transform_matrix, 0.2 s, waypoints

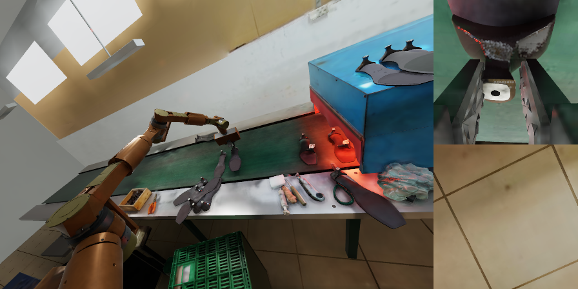R 525 -414 -344, 35 2 -94, 1 -100 -2, 84. L 947 695 67, 31 20 -93, -54 84 0, 14. Base. Head 45 40. Camera 327 24 617, 52 71 -47, 59 -70 -40
right matrix: 0.938 0.006 0.348 0.525 0.000 -1.000 0.016 -0.414 0.348 -0.015 -0.937 -0.344; gripper: 0.084
left matrix: -0.778 -0.544 0.314 0.947 -0.506 0.839 0.199 0.695 -0.372 -0.004 -0.928 0.067; gripper: 0.014
base: 0.000 0.000 0.000
head: 0.787 0.696

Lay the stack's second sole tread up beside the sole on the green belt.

right matrix: 0.937 0.005 0.348 0.526 0.000 -1.000 0.016 -0.414 0.348 -0.015 -0.937 -0.344
left matrix: -0.778 -0.546 0.312 0.948 -0.508 0.838 0.200 0.694 -0.370 -0.003 -0.929 0.045; gripper: 0.000
base: 0.000 0.000 -0.001
head: 0.783 0.697
